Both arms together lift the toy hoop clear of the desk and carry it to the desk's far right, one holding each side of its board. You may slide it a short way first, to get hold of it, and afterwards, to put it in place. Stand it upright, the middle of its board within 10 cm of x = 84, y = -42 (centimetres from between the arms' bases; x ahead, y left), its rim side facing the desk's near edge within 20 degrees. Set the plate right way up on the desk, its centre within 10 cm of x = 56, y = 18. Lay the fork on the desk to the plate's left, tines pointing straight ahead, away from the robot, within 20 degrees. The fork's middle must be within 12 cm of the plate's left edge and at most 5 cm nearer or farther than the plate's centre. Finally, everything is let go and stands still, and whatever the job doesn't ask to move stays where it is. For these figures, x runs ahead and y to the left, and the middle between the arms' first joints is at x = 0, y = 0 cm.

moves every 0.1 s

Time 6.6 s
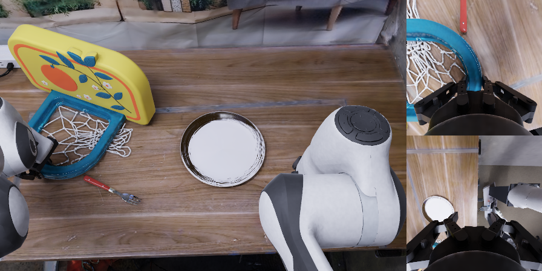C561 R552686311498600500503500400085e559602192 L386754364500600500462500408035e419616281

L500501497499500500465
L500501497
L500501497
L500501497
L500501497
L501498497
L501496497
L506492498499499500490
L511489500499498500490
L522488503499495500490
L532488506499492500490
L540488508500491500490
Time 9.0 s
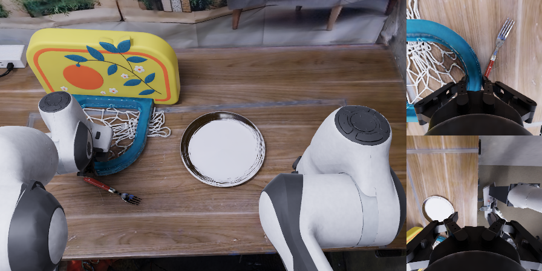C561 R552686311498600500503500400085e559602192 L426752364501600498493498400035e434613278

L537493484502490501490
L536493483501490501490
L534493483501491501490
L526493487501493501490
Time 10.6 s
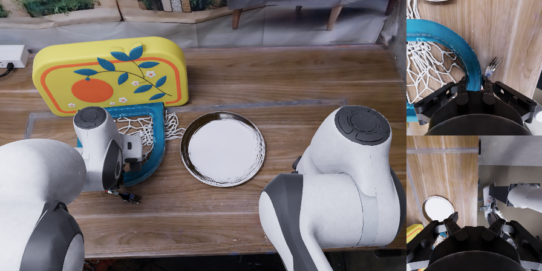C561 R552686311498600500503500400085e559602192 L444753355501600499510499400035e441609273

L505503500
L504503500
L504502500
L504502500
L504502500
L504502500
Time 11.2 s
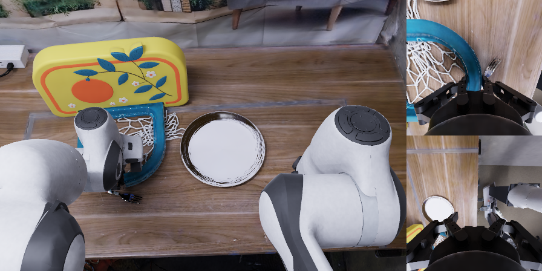C561 R552686311498600500503500400085e559602192 L445753355500600499510499401035e441609273

L503502500
L502502501
L501502501
L500502501
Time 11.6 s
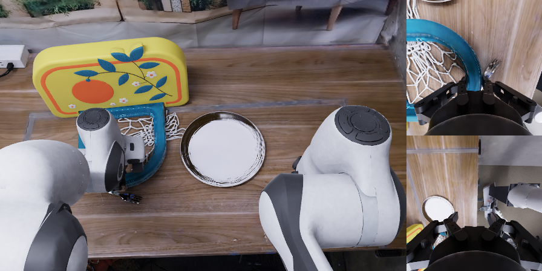C561 R552686311498600500503500400085e559602192 L445753355500600499511500401035e442609273

hold
hold
hold
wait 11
R497499504 L500499502500500500540
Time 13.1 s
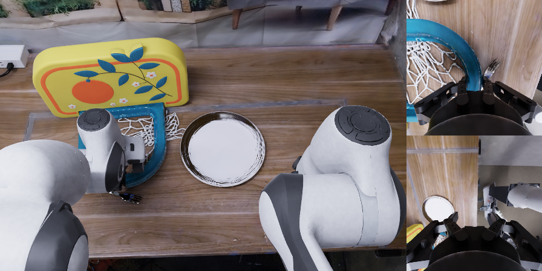C561 R552686311498600500503500400085e559602193 L445754355500600499511500401035e442610273

R495499509501500500500 L500499502500500500540
R488497520502499500500 L500499502500500500540
R481497531503499500500 L500498502501499500540
R475497539504499500500 L500488503501498499533
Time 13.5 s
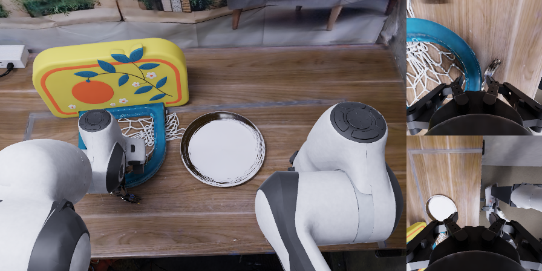C561 R550684315498600504504504400085e559601195 L445755355499600499509499400066e443610274

R471497544503500501500 L500479503501498499524
R470498545503500501500 L499465502501498499514
R471498545 L497452500501498499505
R476499536501501501500 L496453498
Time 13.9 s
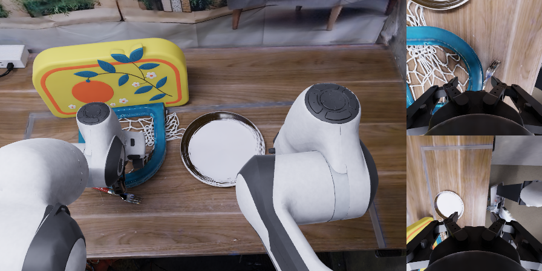C561 R543683326499600508506508401085e558598203 L446749357501600499509499400085e442608271

R476499537502501501500 L486453500502497497500
R474498540503501502500 L477456502502497494500
R472497544503501502500 L467461506503497490500
R470497546503501502500 L460465509504496487500
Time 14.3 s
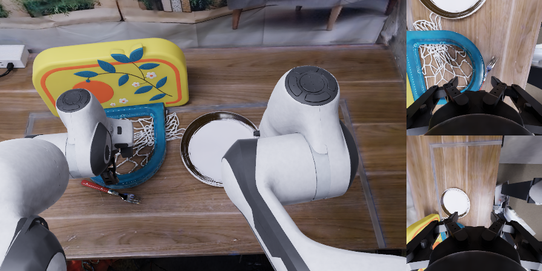C561 R537682336498599512507512401085e557595212 L441738359506600502511501401085e438604265

R469498548503501502500 L458468512504496485500
R468498549503501502500 L459470513505496485500
R468498549504500501500 L463471514505497485500
R469498549504500501500 L465471516505497484500
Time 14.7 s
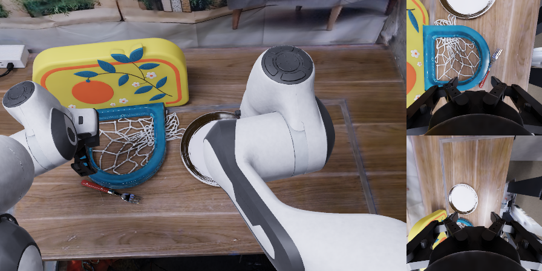C561 R528680347497599517508517402085e555594222 L428731364520598507514505401085e432603263

R470498549504500501500 L466470516505497484500
R471498549504501500500 L466470517505497484500
R472497550504501500500 L465471518505497484500
R473497550504500499500 L464472519505497484500
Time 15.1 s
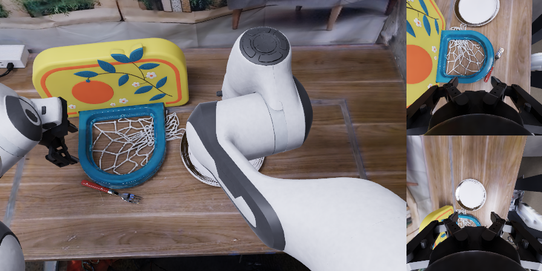C561 R520679359495598521508522403085e553593232 L417723368534593513517507402085e427603263

R473497551504500499500 L463474521505497484500
R473498551504500499500 L462476522505497484500
R472498551505500499500 L461477523505497484500
R472498552505500499500 L460478523505496485500
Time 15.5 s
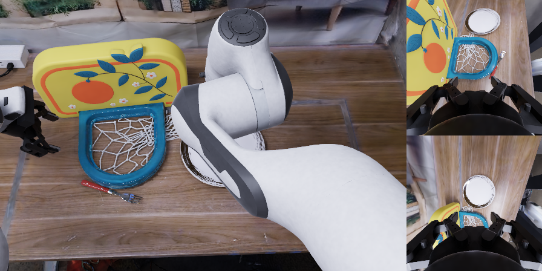C561 R512677371495597526510526404085e551595243 L406715373548586519521510403085e421605266

R472497552505500499500 L459478523505496485500
R472497552505500499500 L459478523505496485500
R471497552505501499500 L458477523505497484500
R471497552505501500500 L458477523504497484500
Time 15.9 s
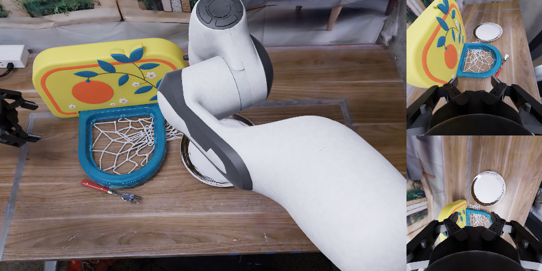C561 R505676383495595530511531405085e549597253 L395708378559576525525512404085e414609270

R471498552505500500500 L457477524504497484500
R471500553505500500500 L456477525504497485500
R471503553504500500500 L459479527505497485500
R471505553504501500500 L461480528505497485500
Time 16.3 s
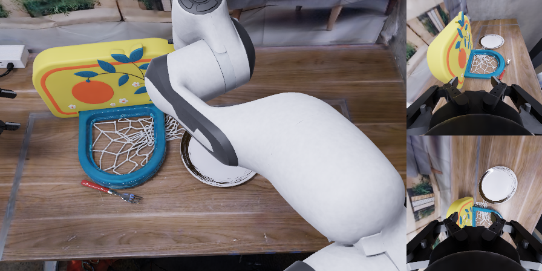C561 R497675394494594534512534407085e547601264 L384702384569566530529513405085e406616274

R471507553504501500500 L471486535504497486500
R471508553503501499500 L479491541504497487500
R472508552503501499500 L489496547503498489500
R474508549503501499500 L495499547501498490500
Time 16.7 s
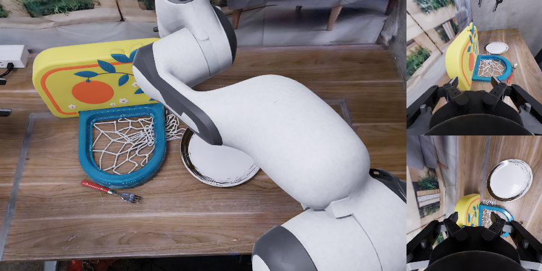C561 R489677406493593537512538408085e543608275 L379699394576556534532515406085e398625280

R480506541 L496499539500498491500
R484505535 L495498534500497492500
R487503530 L493497528500497493500
R489502527 L491495524500497494500
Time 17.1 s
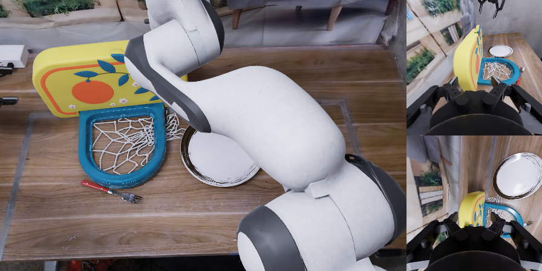C561 R484679414493592538513539409085e540615282 L379701403578551536533515407085e395635286

R490501524501502498500 L492494520499497494500
R492501521502502498500 L492494517499497495500
R494501517502502498500 L493494513499497495500
R495501515 L493494512499497496500
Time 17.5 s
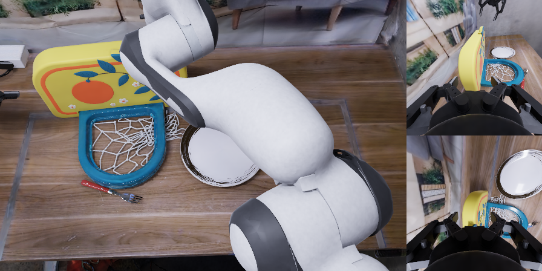C561 R481679418493592539513540409085e538618286 L379701408580548536533515407085e393640288

R495501515 L493494512499497495500
R495501515 L493494512499497495500
R495501514 L493494511499497496500
R497501512 L493494507499498496500
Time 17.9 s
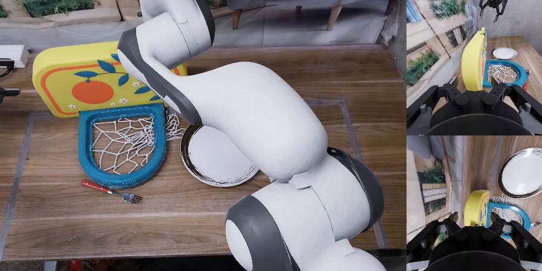C561 R480680420493592539513540409085e537621288 L379701410580547537534515407085e392644289

R498501509 L493494505498498497500
R499500508 L494493503498498497500
R500500506 L493493502498497497500
R500499506 L494493501498497497500
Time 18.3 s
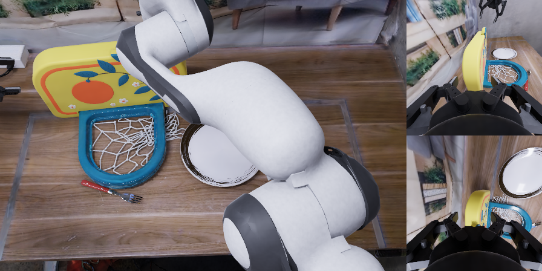C561 R479680421493592539513540409085e536622289 L379701411581546537534515407085e391646290

R500500505 L494493501498497497500
R499500503 L494494500499498498500
R500501502 L496496500
hold
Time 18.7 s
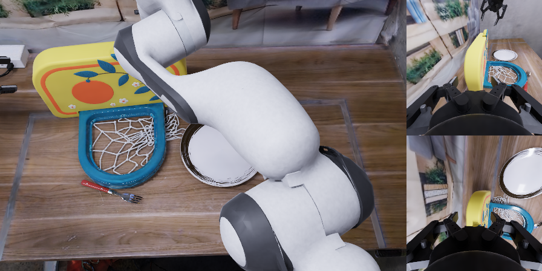C561 R479680422495592540512540409085e535623290 L377700411581545538536513408085e390646289

hold
L502501501
L502501501
hold
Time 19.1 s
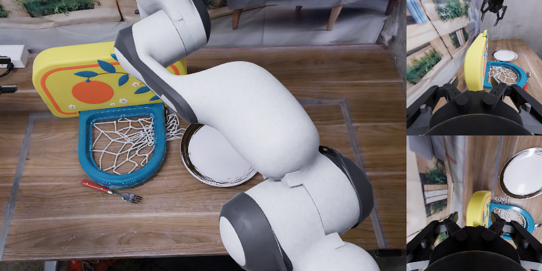C561 R479680422495592540512540409085e535624290 L377700411581545538536513408085e390647289

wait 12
R500502501 L502502502
R499505503 L504503504
R498513509 L510507509
R496521515 L516510515
R495530520 L521514518
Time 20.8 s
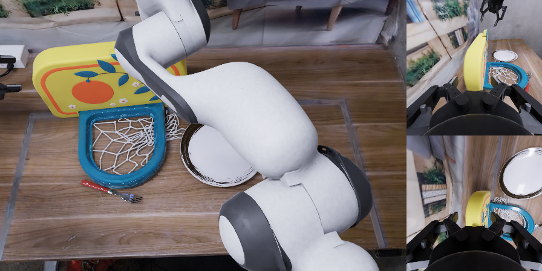C561 R479682423495592539512539409085e535625291 L381701413581545537535513407085e392647290

R494534525 L525516520
R494536525 L526516518
R494536524 L526515514
R494532521503500501500 L523513510
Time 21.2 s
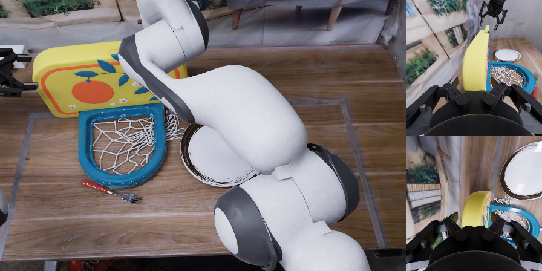C561 R479693426495593537511538408085e534631295 L389706418581546536535513407085e395649293

R494528518503500501500 L520511507
R495520515504500500500 L514508503
R495513514504500500500 L510506501
R496507512503500500500 L506503499
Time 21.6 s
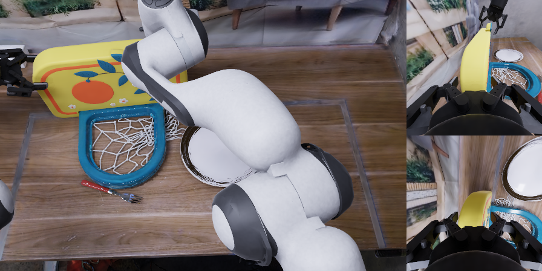C561 R478699428495593538512538408085e533634296 L393709420581546536535512407085e397649294

R496503511503500500500 L503501499
R496501511503500500460 L502500499501499499460
R496501510503500500460 L502499499501499500460
R497502510503500500460 L502499499501499500460
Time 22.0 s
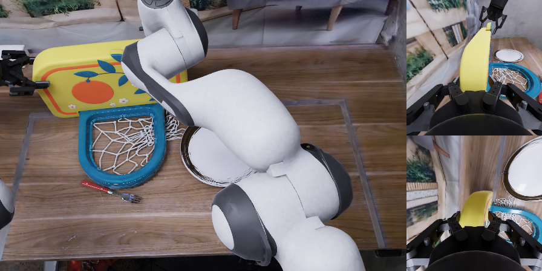C561 R478698429495592539512539409068e533634297 L393709420581546537535512407068e397649294

R497504508502500500460 L502499499501499500460
R496508506501500500460 L502499498501499500460
R496508505501500501460 L501499499501499500460
R496508504501500501460 L501499499501499500460
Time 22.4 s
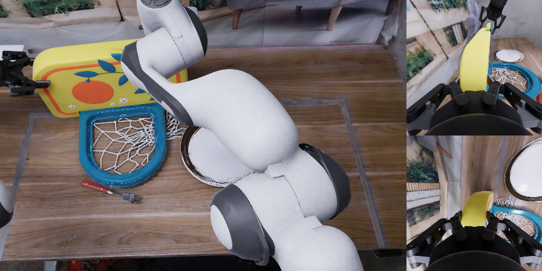C561 R478698430496592540512540409063e532635297 L393709419581546537536512407065e397648294

R496508503
R496508503
R496507503
R496507503
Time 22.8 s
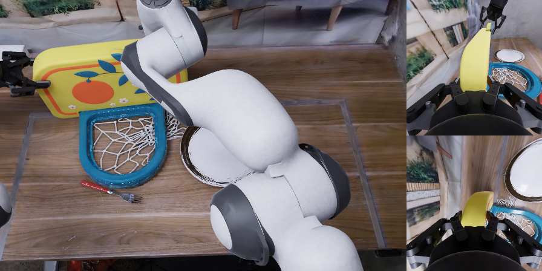C561 R478698430496592540512540409063e532635297 L393709419581545538537512408065e397647293

R495506503 L500498501
R493505504 L498497502
R490502505 L495494503
R487498506 L492491504
R485489504 L490481503
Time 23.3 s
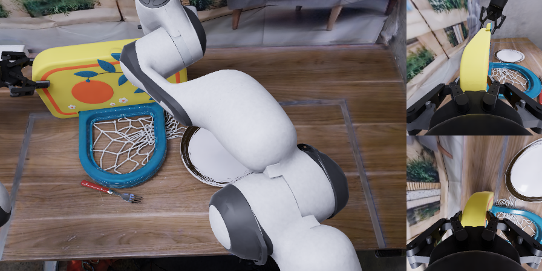C561 R478698430496591540513540409063e532636297 L393708419580545538537512408065e397647293

R485480502 L490472502
R488467498 L492460499
R491456493 L496451495
R493455491 L498452494
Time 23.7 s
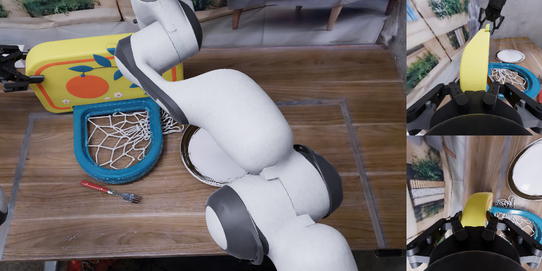C561 R476693431496591542512542410062e531637298 L391701419580545539536516408064e396645292

R494459489 L499458493497501498490
R495470489 L499471494496500498490
R495479489497500502490 L499482495495500497490
R495485489497500502490 L499489496495499497490
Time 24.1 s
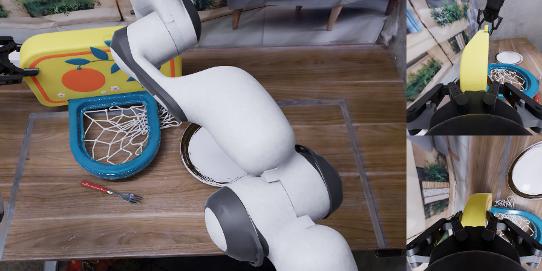C561 R476687431496591542512542410062e530636297 L391695419580546539535518408063e397642291

R495488489497500502490 L499492496495499497490
R495488490497500502490 L499491497495499497490
R494487490498500502490 L498490497495499497490
R494487491 L498490498496499498490
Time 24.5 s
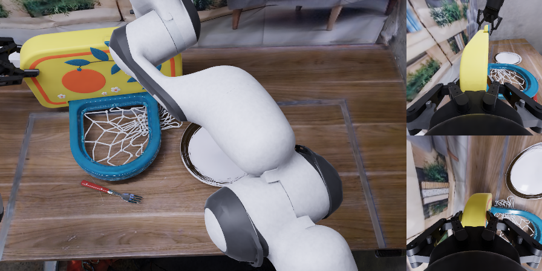C561 R476686430497591541512541410062e530636297 L391694418581545538535516408063e397641291

R494489493 L498491499496499498490
R495493495 L499494501496498498490
R497498497 L500498503497498499490
R497501499 L501501504497498499490
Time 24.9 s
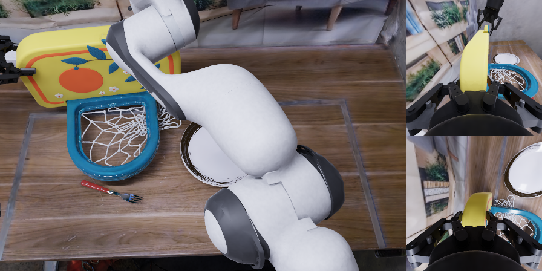C561 R475683429496591540511540409062e530635296 L390692417581545537534515407063e396641290

R498503500 L502503504497498499490
R498503500 L502503504497498499490
R498503500 L502503504497498499490
R503502500 L507503505498498499490
R508502500 L512502505498498499490
R521501500 L525501506498498499490
R533500500 L537501506498498499490
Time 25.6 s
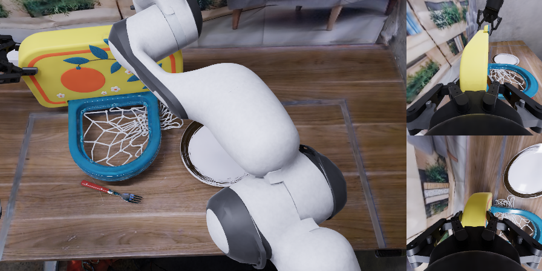C561 R478683429496592540511540409062e532633296 L393691417582545536534515407063e397640290

R543500500 L547500506498498499490
R548499499 L551499505498498500490
R549500498 L552499504498497500490
R547500496 L550499503499497500490
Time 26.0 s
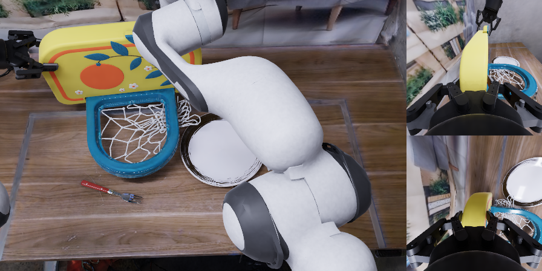C561 R492681431496592539511540409062e538628294 L407690419582545534532514406062e402635290

R546500495501500501490 L549500502499497500490
R545500494 L547500502499496500490
R544501495 L547501502499496500490
R544501495 L547501503500496499490
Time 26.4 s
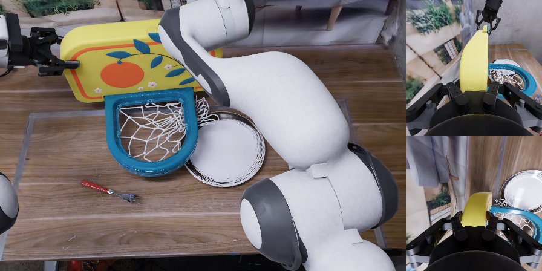C561 R506681431496592539510539409062e544623292 L421689420583546533531513406062e408631289

R544501496501500501490 L547502503500496499490
R545502496 L548503504500496499490
R544503496 L547503504500496499490
R544503497 L547503504500496499490
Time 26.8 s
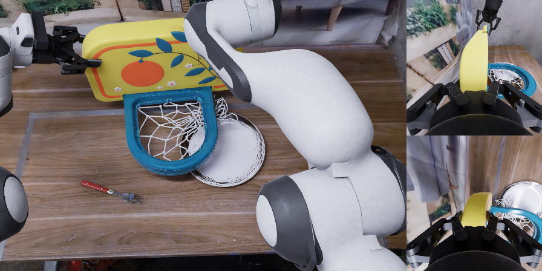C561 R521680431497592539509539408062e549620290 L436689421583546532530512405062e413627289

R544503497502500501490 L547503504501496499490
R543503497 L546503505501496499490
R543502497 L546502505501496500490
R543502497 L546502505500496500490
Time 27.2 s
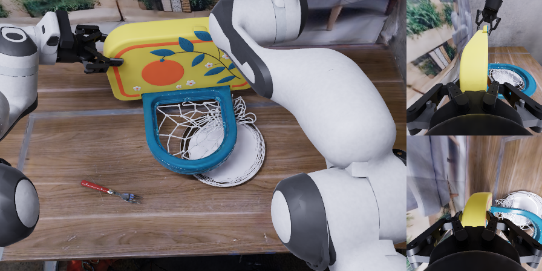C561 R535681432497592539509539408062e554619289 L450689422583546532530513405062e418626289

R544502497502500501490 L546502505500496500490
R544502497 L547502506500496499490
R544502497 L547503506500496499490
R543502498502500501490 L546503506500496499490
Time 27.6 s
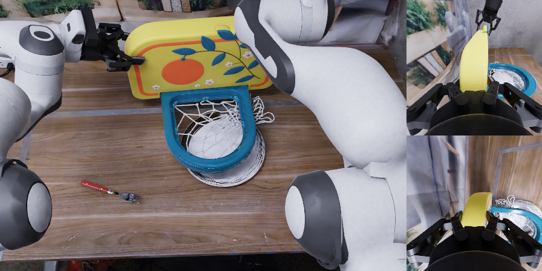C561 R549680432497592539508539408062e558618288 L464689423583546531529513405062e423625289

R543503498 L546503507500496499490
R543502499 L546503507500496499490
R543502499502501501490 L546503508500496499490
R544502500 L547504509500496499490
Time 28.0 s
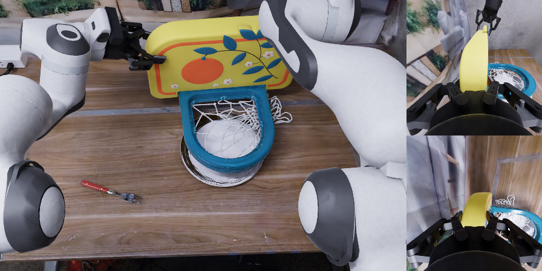C561 R563681432497592539507539408062e563618288 L478689423583546531528513405062e428625290

R544502500 L547504509500496499490
R544502501 L548505511500496499490
R545502503 L548505512500497498490
R545503504 L549505514500497498490
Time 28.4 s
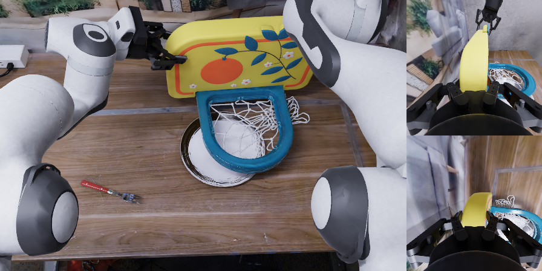C561 R577680431497592539507539408062e567618288 L492689423583547530528513405062e433625290

R546503506 L549505516500497498490
R546503507501501500490 L550506517500497498490
R547504508 L550506517500496498490
R547505509 L550506518500496498490
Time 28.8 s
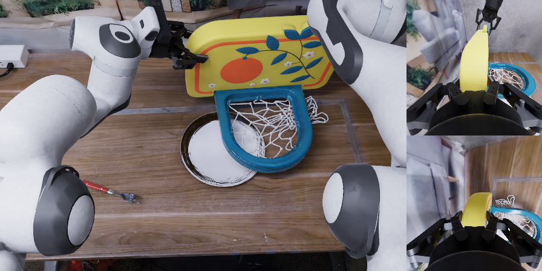C561 R591680431498592540506540408062e571619288 L506689423583546530527513405062e438628292

R547505510 L550506518500496498490
R547506510 L550505519500497499490
R547508509 L550506519500497499490
R547509509 L550508519500497499490
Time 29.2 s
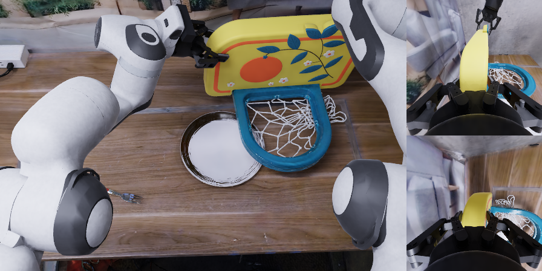C561 R605680432498592540506540408062e576623290 L520689424584546529526513404062e444632294

R546514508 L549513517500496499490
R546519508 L549518516500496499490
R545523507 L548522514500496499490
R544526506 L547524514500496499490
